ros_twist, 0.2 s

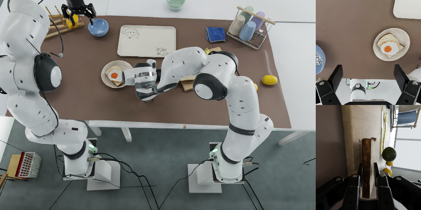R 430 -135 52, 36 -85 -38, 13 -36 93, 21. L 531 363 316, -13 -3 -99, 5 -100 2, 88. Camera -289 -27 1125, 43 1 -90, 3 -100 1

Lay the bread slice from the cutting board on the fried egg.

right_twist: {linear: {x: 0.004, y: -0.010, z: 0.022}, angular: {x: -0.10, y: -0.03, z: -0.02}}
right_gripper: {position: 0.009}
left_twist: {linear: {x: 0.000, y: 0.000, z: 0.000}, angular: {x: 0.00, y: 0.00, z: 0.00}}
left_gripper: {position: 0.088}
